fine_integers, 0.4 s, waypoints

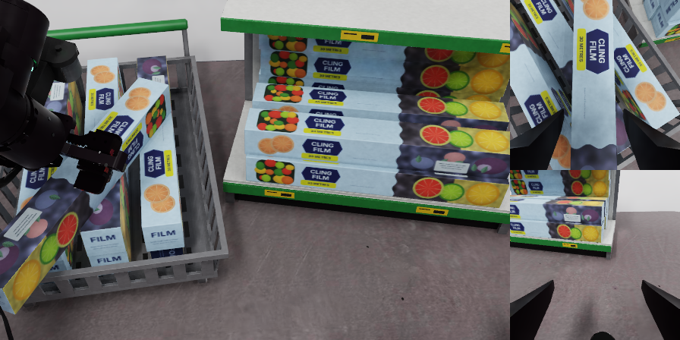R 240 -314 111, 97 -4 -26, -4 -100 -1, 92. L 421 170 172, 45 -22 -86, -44 -90 0, 63. Camera -48 18 617, 71 -6 -70, -8 -100 0
24022,-31381,11088,24796,-580,19018,9160,42103,17010,17187,28477,-6511,7696,6260

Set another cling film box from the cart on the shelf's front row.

24023,-31376,11108,24793,-581,19026,9160,42189,17007,17414,28468,-6579,7749,6369
